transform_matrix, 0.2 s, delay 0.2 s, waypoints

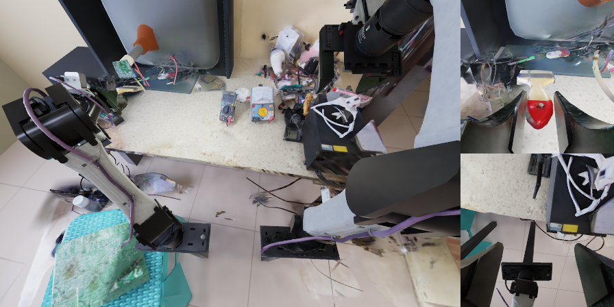R 276 -225 323, 50 0 -86, 0 -100 0, 87. L 454 479 167, 99 -4 16, -3 -100 -1, 32. Camera -76 0 568, 56 4 -83, 4 -100 -2
right matrix: 0.864 0.003 0.503 0.276 0.002 -1.000 0.004 -0.225 0.503 -0.003 -0.864 0.323; gripper: 0.087
left matrix: -0.157 -0.034 0.987 0.454 -0.009 -0.999 -0.036 0.479 0.987 -0.015 0.157 0.167; gripper: 0.032

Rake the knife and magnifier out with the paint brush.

right matrix: 0.861 0.013 0.508 0.276 0.006 -1.000 0.014 -0.225 0.508 -0.009 -0.861 0.324
left matrix: -0.182 0.060 0.981 0.525 0.000 -0.998 0.061 0.491 0.983 0.011 0.182 0.147; gripper: 0.000
